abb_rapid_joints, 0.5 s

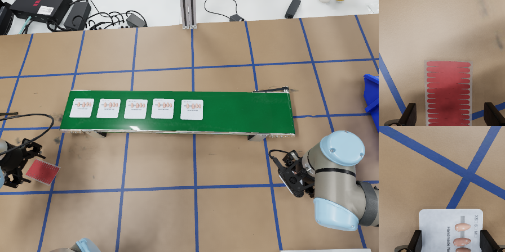R joints 77 -91 148 -149 -90 -131, 328 -323 6, 0 0 -100, 88 47 0, 72. L joints -49 -95 -134 -43 89 -28, 383 524 41, 0 0 -100, 93 -36 0, 79. Camera 173 -22 811, 41 4 -91, -2 -100 -5
T_ROB_R: MoveAbsJ [76.7,-91.0,148.2,-148.6,-90.4,-131.3], vmax, fine, tool0;
T_ROB_R: g_MoveTo 71.6;
T_ROB_L: MoveAbsJ [-49.5,-94.6,-134.0,-42.8,89.5,-28.4], vmax, fine, tool0;
T_ROB_L: g_MoveTo 79.3;

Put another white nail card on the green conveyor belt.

T_ROB_R: MoveAbsJ [76.7,-98.0,145.7,-139.1,-90.4,-131.3], vmax, fine, tool0;
T_ROB_R: g_MoveTo 63.1;
T_ROB_L: g_MoveTo 79.0;
